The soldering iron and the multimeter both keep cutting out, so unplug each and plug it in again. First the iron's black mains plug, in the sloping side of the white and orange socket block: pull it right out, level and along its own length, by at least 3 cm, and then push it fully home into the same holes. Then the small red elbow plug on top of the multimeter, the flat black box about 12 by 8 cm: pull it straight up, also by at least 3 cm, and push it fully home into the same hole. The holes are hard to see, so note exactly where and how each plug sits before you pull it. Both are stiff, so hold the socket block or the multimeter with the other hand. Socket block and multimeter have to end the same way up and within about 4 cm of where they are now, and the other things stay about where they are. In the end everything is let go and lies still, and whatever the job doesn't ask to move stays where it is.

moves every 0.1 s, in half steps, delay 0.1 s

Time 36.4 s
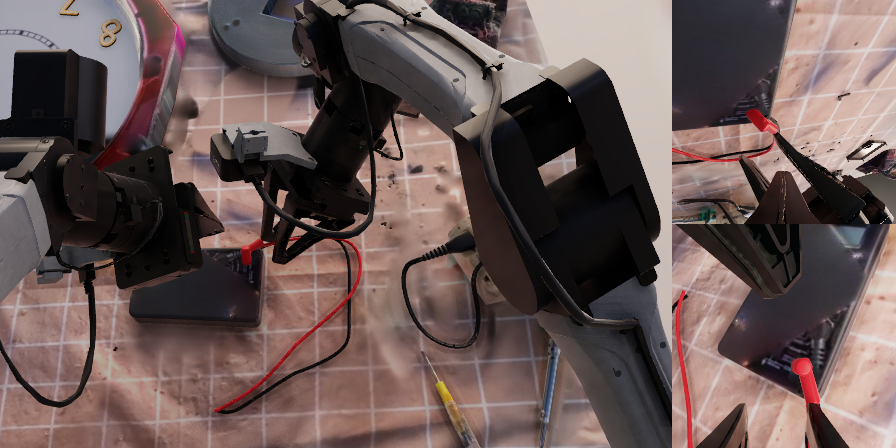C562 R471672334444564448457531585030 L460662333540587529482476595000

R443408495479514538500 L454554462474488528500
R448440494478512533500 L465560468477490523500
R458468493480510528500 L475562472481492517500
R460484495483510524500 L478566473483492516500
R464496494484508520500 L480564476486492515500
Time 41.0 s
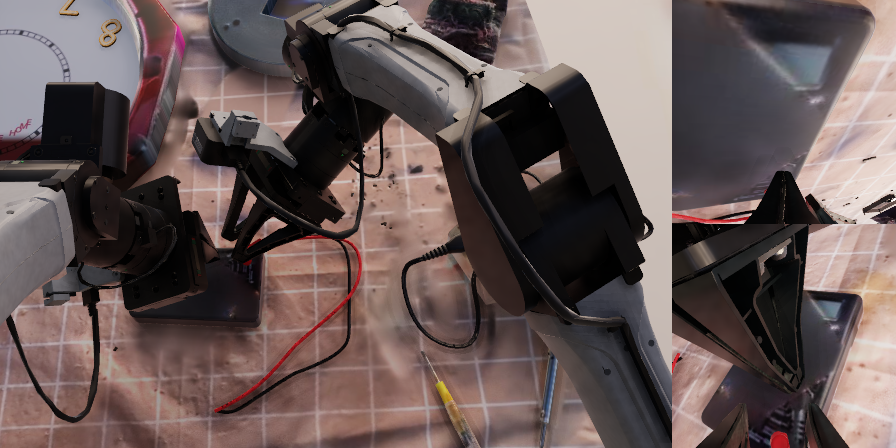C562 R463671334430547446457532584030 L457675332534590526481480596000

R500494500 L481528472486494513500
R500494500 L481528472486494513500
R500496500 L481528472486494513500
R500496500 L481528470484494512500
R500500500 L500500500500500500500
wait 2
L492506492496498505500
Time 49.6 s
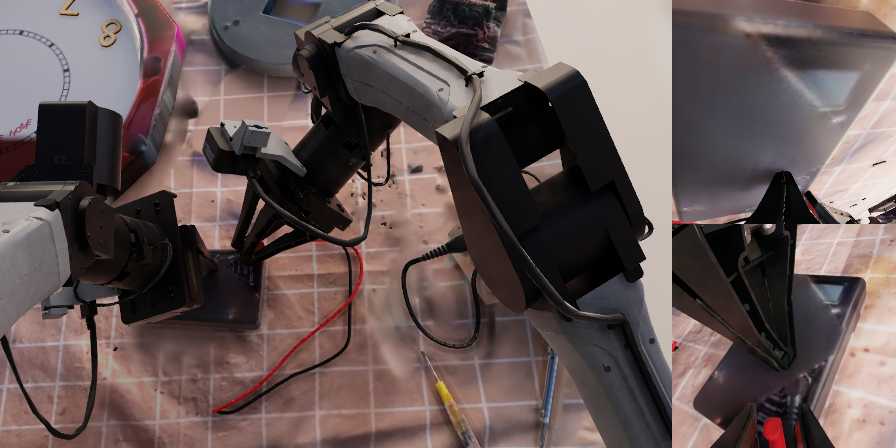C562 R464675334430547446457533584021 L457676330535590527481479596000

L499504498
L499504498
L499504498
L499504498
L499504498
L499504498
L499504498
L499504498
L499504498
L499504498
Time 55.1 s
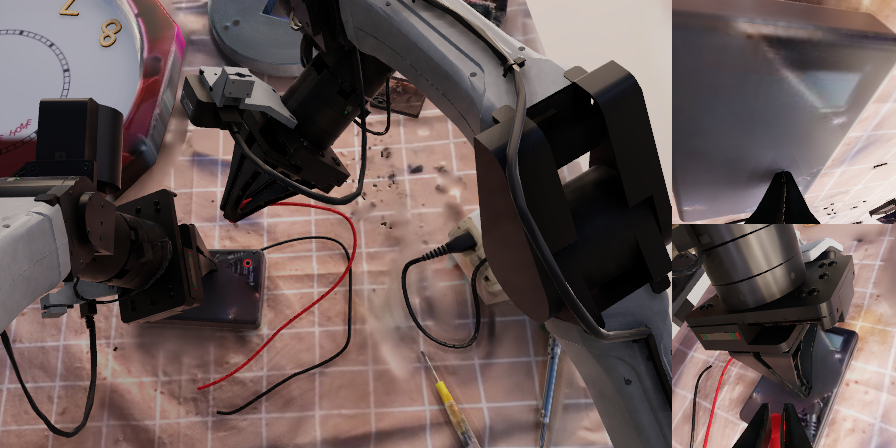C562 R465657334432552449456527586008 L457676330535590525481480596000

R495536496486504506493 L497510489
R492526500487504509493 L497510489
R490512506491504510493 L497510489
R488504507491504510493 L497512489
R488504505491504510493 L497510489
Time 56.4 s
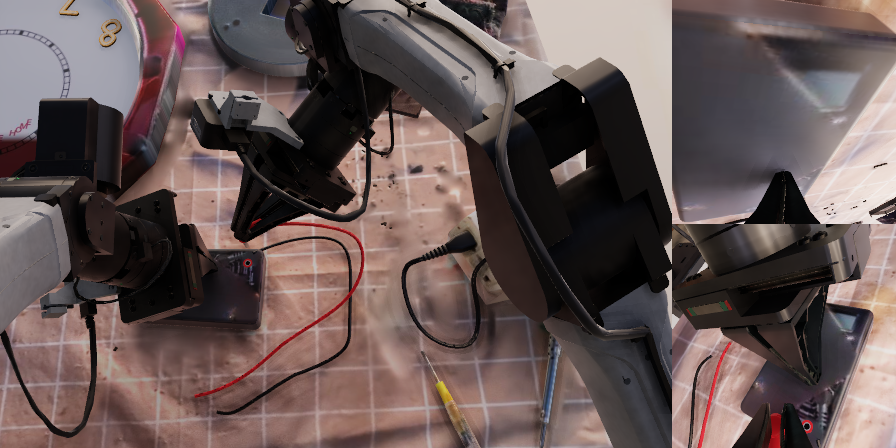C562 R466662333433552447457531585008 L457676330535590525481480596000

R489500503491504510493 L497512489
R489494503493502510493 L497510489
R489486503495502511493 L497510489
R489484501497502510493 L497512489
R492484500497502510493 L497512489
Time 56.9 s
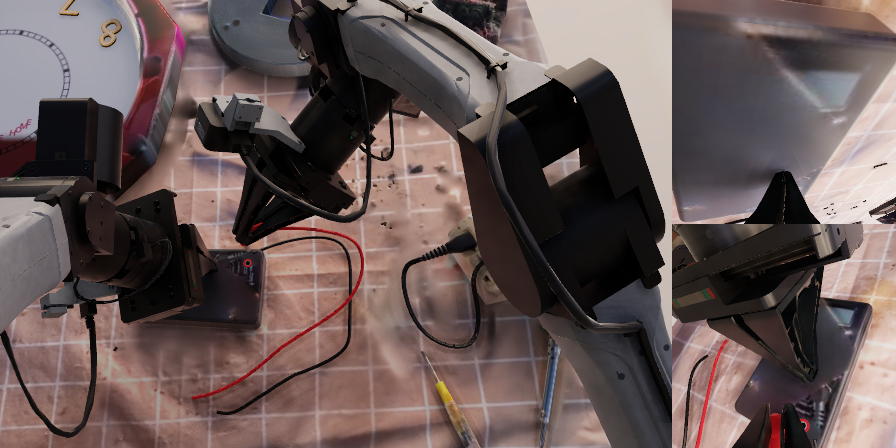C562 R466664333432550446457533584008 L457676330535590525481480596000

R492484500498502508493 L497510489
R492484500498502508493 L497510489
R494492500498502508493 L497512489
R494500500496502507493 L497512489
R494508498496500507493 L497512489
R494512498496500507493 L497510489
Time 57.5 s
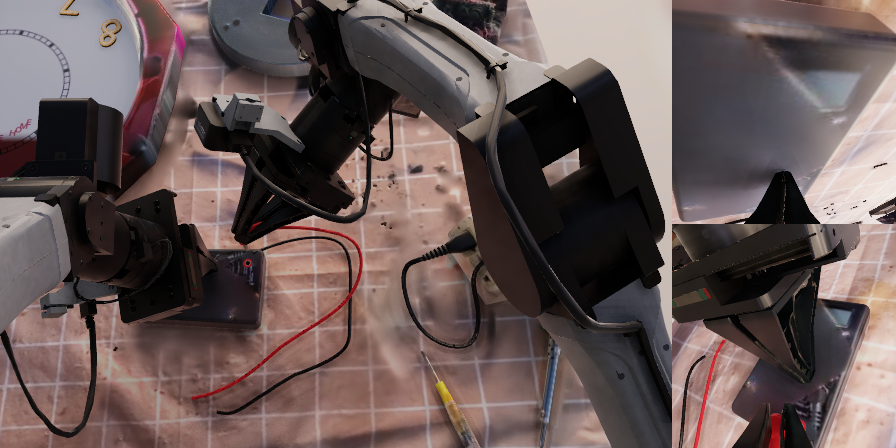C562 R466665333432550447457532585008 L457676330535590525481480596000

R494516498496500507493 L497510489
R494516498496502507493 L497512489
R494512498496502507493 L497510489
R494510498498502508493 L497512489
R494502500498502508493 L497510489
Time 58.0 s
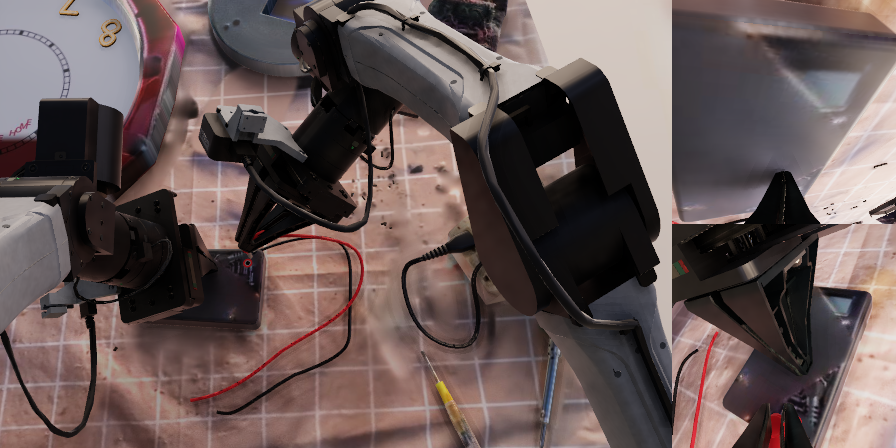C562 R466669333432550446457532584008 L457676330535590525481480596000

R494498498496502507493 L497512489
R494492500496502507493 L497512489
R494492498496502507493 L497512489
R494492498496502507493 L497510489
R494492498496500507493 L497512489
R494492498496500507493 L497512489
R494492498496502505493 L497510489
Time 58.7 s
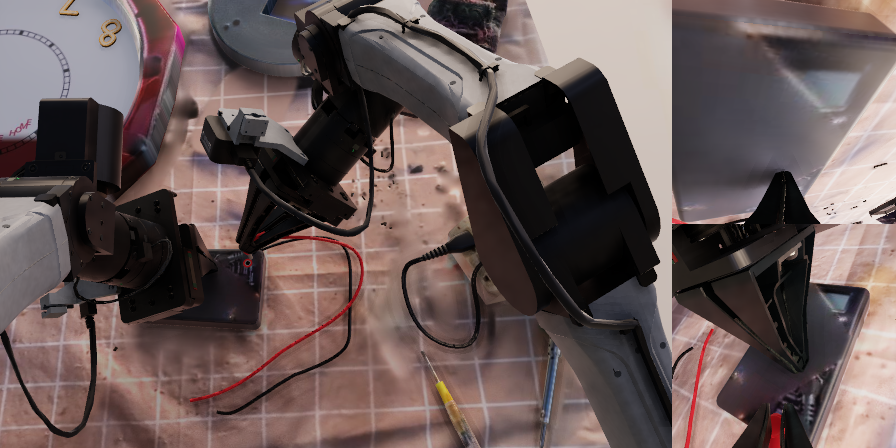C562 R466670333432550446457532584008 L457676330535590525481480596000

R494490498496502505493 L497510489
R494488498496502507493 L497510489
R495488496496502507493 L497510489
R494488498496502507493 L497510489
R495488496496502505493 L497510489
R494486498496502505493 L497510489
R494486498496502505493 L497512489
R494486498496502505493 L497512489
R494486498496502505493 L497512489
R494486498496502505493 L497512489
R494486498496500505493 L497510489
R494488498 L497510489
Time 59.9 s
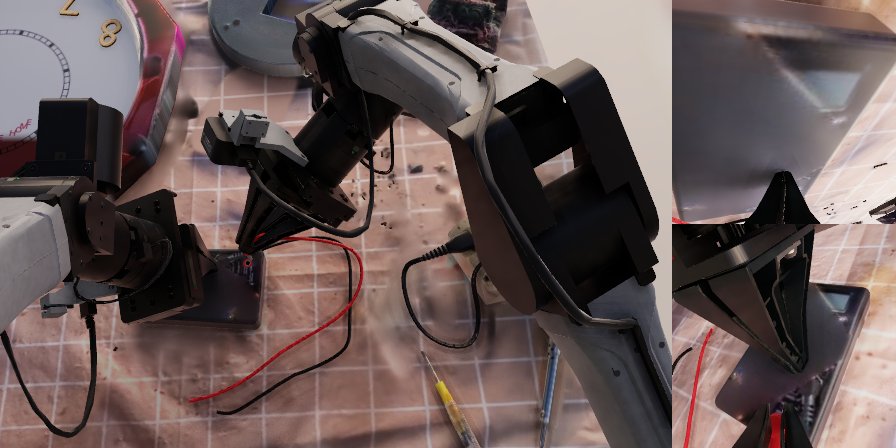C562 R465670333431549446457532584008 L457676330535590525481480596000

R496490499 L497510489
R497494497 L497512489
R499496498 L497510489
R499496498 L497510489
R499496498 L497510489
R499498498 L497512489
R499498498 L497512489
R499502498 L497510489
R499508498 L497510489
R499514498 L497512489
R499520498 L497512489
R499524498 L497510489
R499528496 L497512489
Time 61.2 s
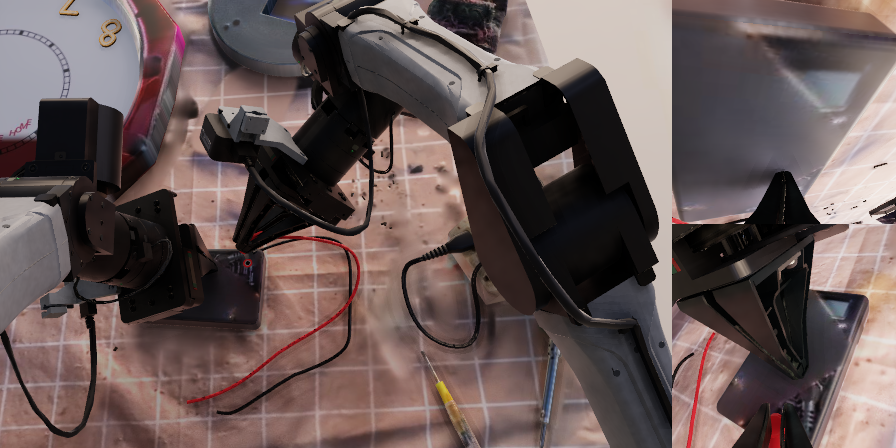C562 R465670333431548446457532584008 L457676330535590525481480596000

R499528496 L497512489
R499524498 L497512489
R499520498 L497510489
R499518498 L497512489
R499516498 L497510489
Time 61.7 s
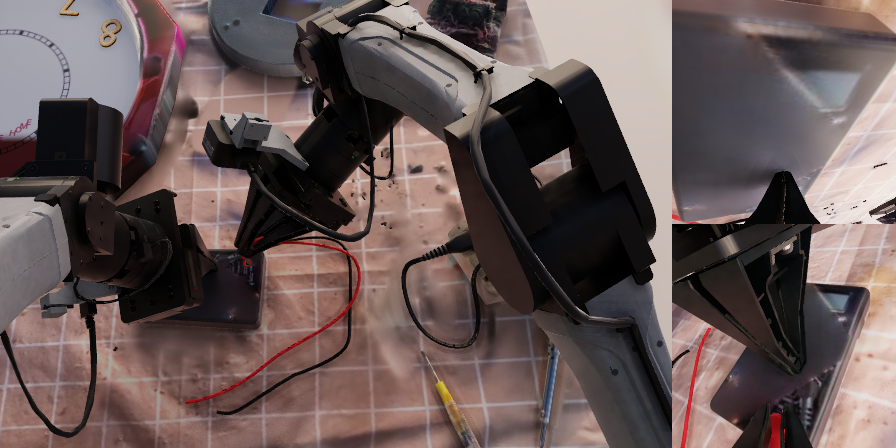C562 R465671333430547446457532584008 L457676330535590525481480596000

R499516498 L497510489
R499516498 L497512489
R501516498 L497512489
R501516498 L497512489
R501516498 L497512489
R501516498 L497510489
R501516498 L497510489
R501516498 L497512489
R501514498 L497512489
R501510498 L497510489
R501506498 L497510489
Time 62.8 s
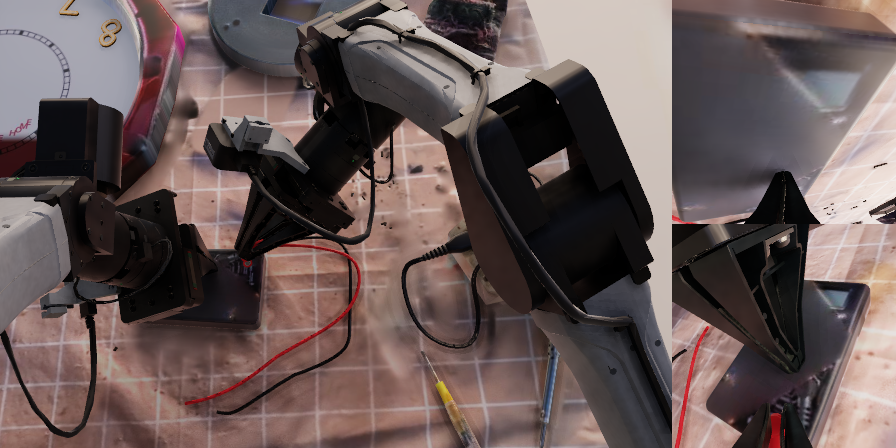C562 R465673333430547446457533584008 L457676330535590525481480596000

R501506498 L497512489
R501506498 L497512489
R501506498 L497510489
R501506498 L497512489
R501506498 L497512489
R502504501 L497510489
R502504501 L497512489
R502504501 L497512489
L497512489
L497510489
L497512489
L497512489
L497512489
R511540499503498488493 L497512489
R519576499506496477493 L497510489
R530610498509494467493 L497510489
R538638498510492457493 L497512489
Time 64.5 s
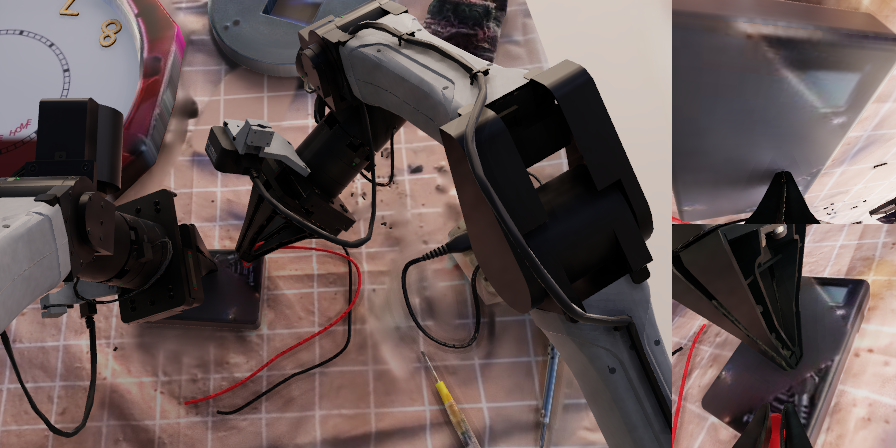C562 R465674333430546446457533584008 L457676330535590525481480596000

R544652498511490453493 L497510489
R549658497514488450493 L497510489
R549656495516486449493 L497510489
R549656495516486449493 L497510489
R537614496515490463493 L497510489
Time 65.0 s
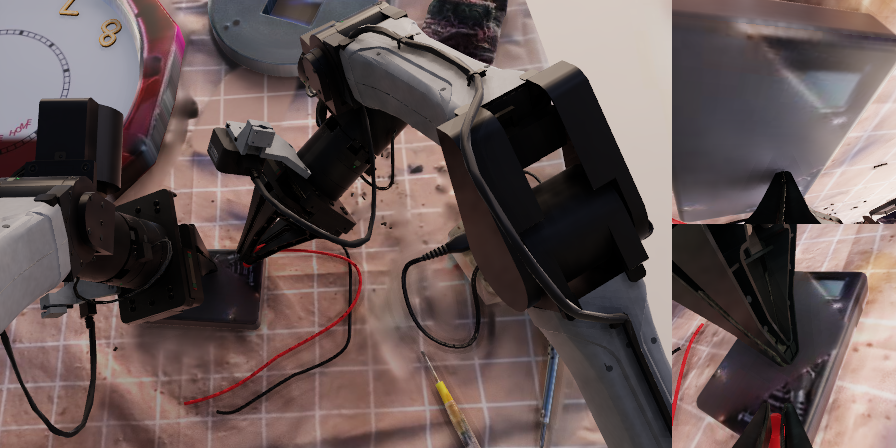C562 R465675333429545445458535584008 L457676330535590525481480596000

R524574496511492476493 L497510489
R513538497510494488493 L497510489
R502502499507498498493 L497510489
R502500501509498498493 L497510489
R500500500509498498493 L497510489
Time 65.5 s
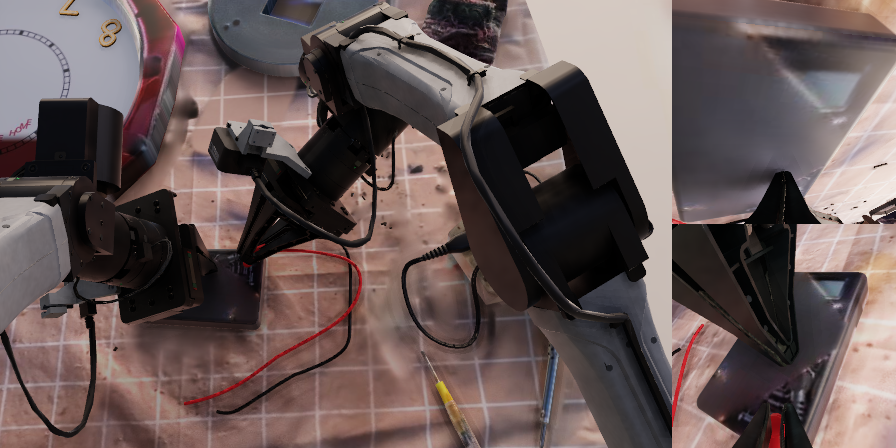C562 R465675333429544445458535584008 L457676330535590525481480596000

R502502501509496496493 L497510489
R502502501509496496493 L497510489
R502502501509496496493 L497510489
R502502501509496496493 L497512489
R502502501509496496493 L497510489
R502502501509496496493 L497510489
R502502501509498496493 L497512489
R502502501509498496493 L497510489
R502502501507498496493 L497510489
R502502501507498496493 L497512489
R502502501507498496493 L497510489
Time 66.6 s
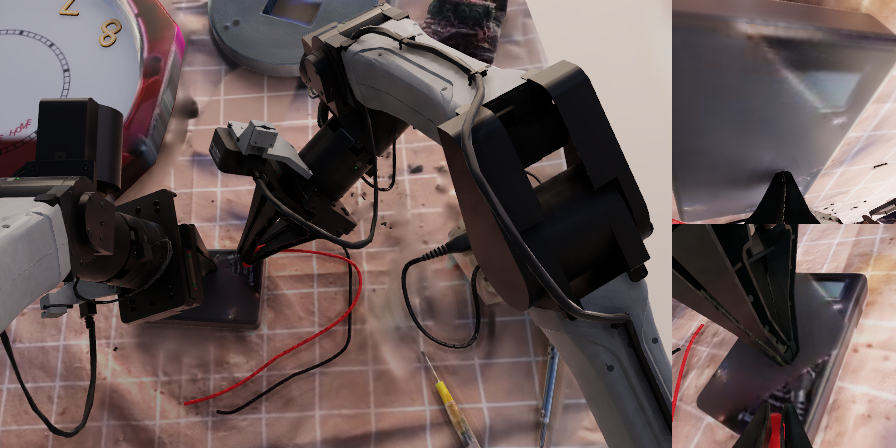C562 R465675333429544446458535584008 L457676330535590525481480596000

R502502501507498496493 L497510489
R502502501507498496493 L497510489
R499498502509498496524 L494506490499500502500
R499492502509498498524 L494500492502500501500
R498482506511498499519 L494490498506500500500
R499474510510498501500 L495480503509502498500
R497432512510500507500 L495446509516502496500
R493394517513500514500 L499412518525504492500
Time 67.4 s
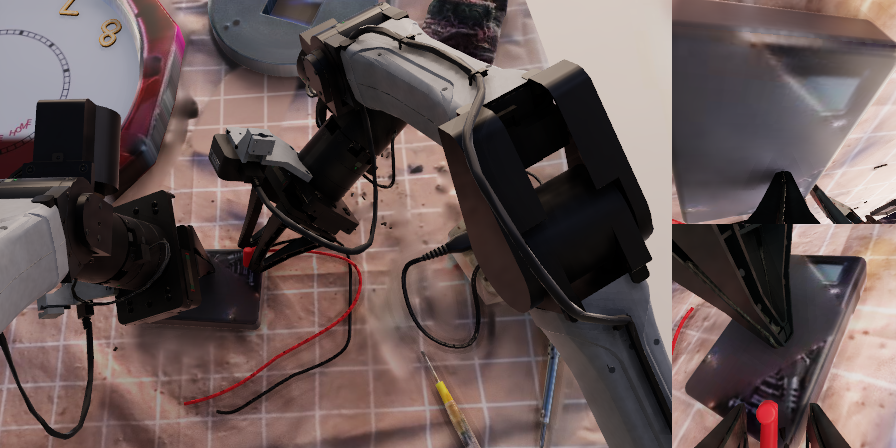C562 R466677334432551447457530585031 L455676329534591525482481596000

R497360518510502515500 L498384514535506485500
R501334517508502515500 L500360516545508479500
R516330511503502513500 L496356507551508475500
R531338509497502510500 L499364496551510473500
R540380497486504504500 L505400489540510474500
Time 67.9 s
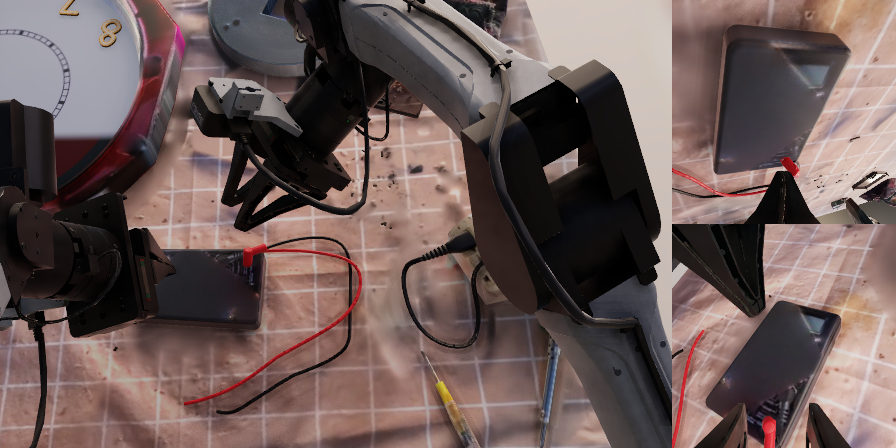C562 R465658339430553451454519587031 L448661324535587535478471593000

R542418485479504500500 L511436482531510478500
R530474467468504495500 L517482482517510482500
R517498461466502495500 L520506487510508486500
R509486469475502499500 L521492506515508490500
R504476478481502501500 L519474522522506489500
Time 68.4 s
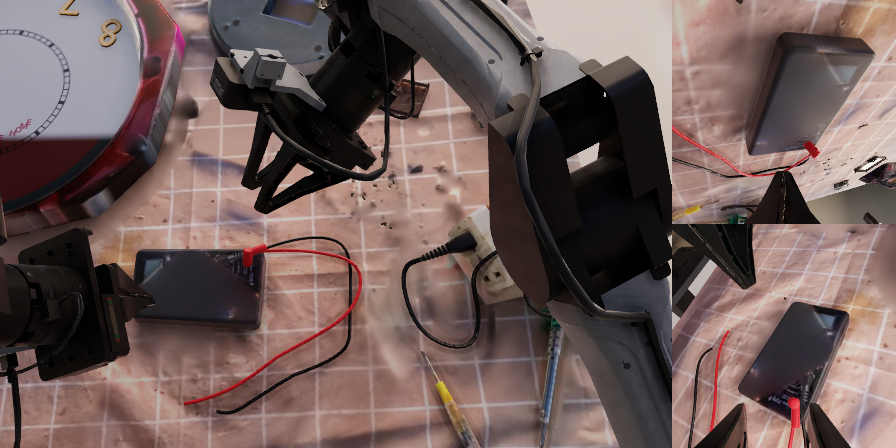C562 R471657338432551448456528585031 L447663315539587532477476594000

R502470486484504504500 L516462533527506491500
R501468488486504504500 L515460535527506491500
R501468488486504504500 L515460535527506491500
R501468488486504504500 L516460538527506491500
R501468488484504504500 L517460536527506491500
R501468488485504502500 L515460535527506491500
R502468486485504502500 L515460537527506491500
R502468486485504502500 L516460538527506491500
R502468486485504502500 L517460536527506491500
R502468486485504502500 L515460537527506491500
R502468486485504502500 L515460537527506491500
R500500500500500500500 L500500500500500500500
R500500500
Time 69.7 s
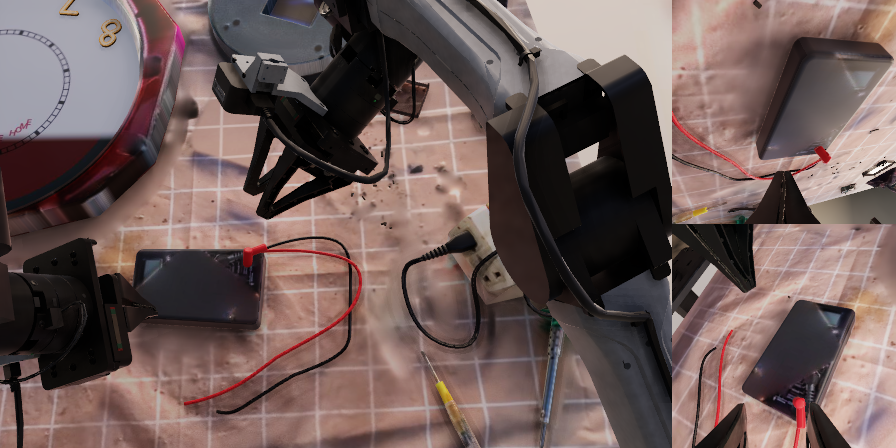C562 R470657337431551448456528585031 L447664314538587531477476594000

L503496505
L507480519514502496500
L510472530521502493500
L512470532523502492500
L511470534523502492500
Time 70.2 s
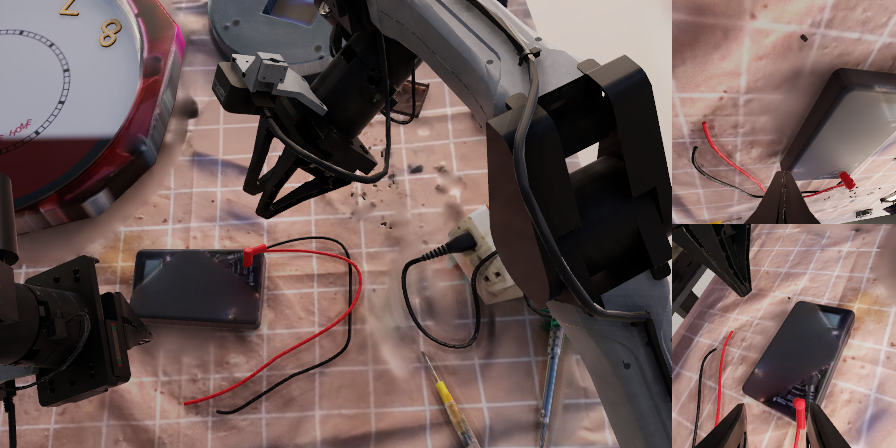C562 R470657337431551448456528585031 L446668310535591523477484596000

L513470535523502492500
L513470535523502492500
L513468535523502492500
L513468535524504490500
L513468535524504490500
L513468535524504490500
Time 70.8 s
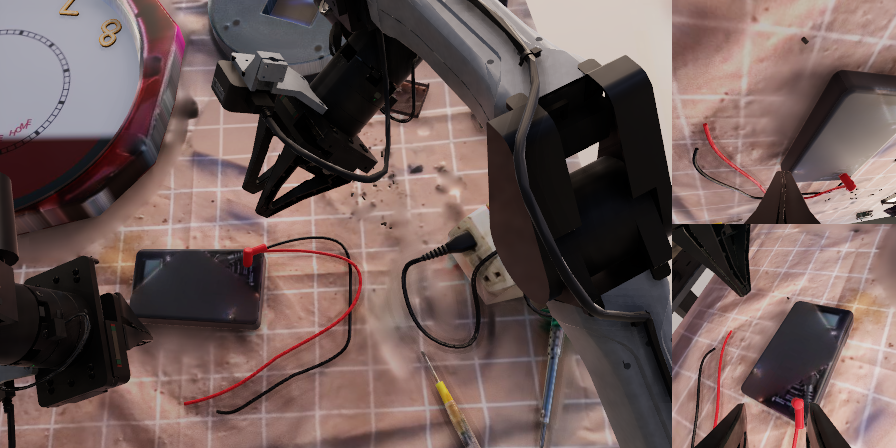C562 R470656338431551448456527586031 L446668310535591523477485596000

L515468537524502490500
L515468537524502490500
L515468537525502490500
L515468537525502490500
L515468537525502490500
L515468537525502490500
L515466537525502490500
L513468535524502490500
L512474530519502491500
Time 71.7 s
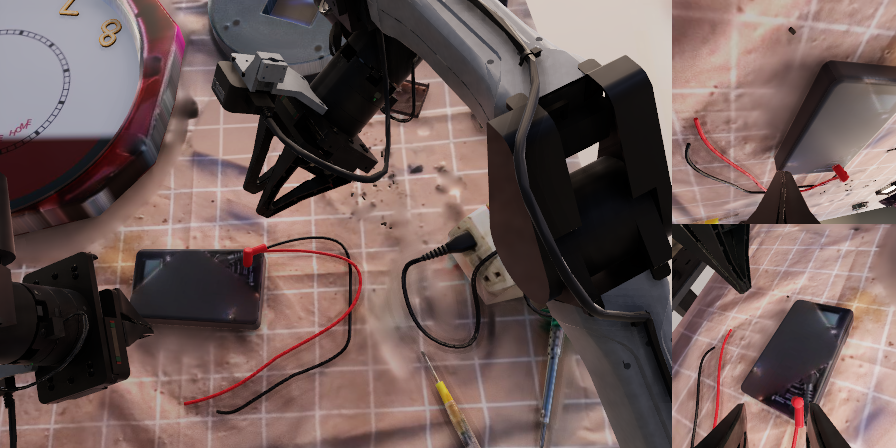C562 R470656338432551448456527586031 L446666311536590526477481596000

done
